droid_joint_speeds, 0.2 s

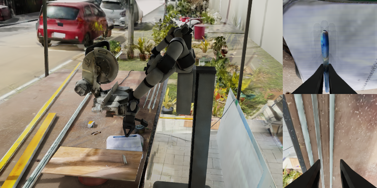R joints -70 78 -98 -64 -4 -19 -42, 271 -585 129, 0 -14 -99, 100 -1 1, 29. L joints -61 72 -94 -103 -66 -21 -31, 307 303 45, 16 4 -99, -21 98 0, 7. Camera 12 1789 853, 13 -93 -34, -99 -14 0

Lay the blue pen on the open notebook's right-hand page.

[0.00, 0.00, 0.00, 0.00, 0.00, 0.00, 0.00, 0.67, 0.05, -0.04, 0.01, 0.05, -0.02, 0.03, 0.03, 1.00]
